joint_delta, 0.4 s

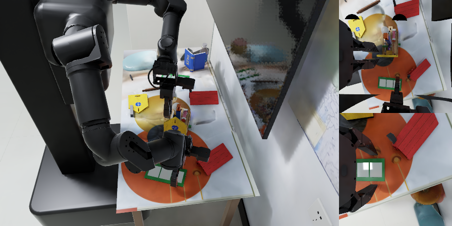R joints -18 -54 58 -93 -119 24 -54, 287 -286 -2, -1 0 -100, -35 -94 1, 108. L joints -81 18 -113 -112 153 4 70, 266 -55 171, -1 0 -100, -29 -96 0, 23. Camera 194 -895 1032, 7 70 -71, 100 -9 0

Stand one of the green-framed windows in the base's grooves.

R499506503512506501506496 L500500500500500500500501
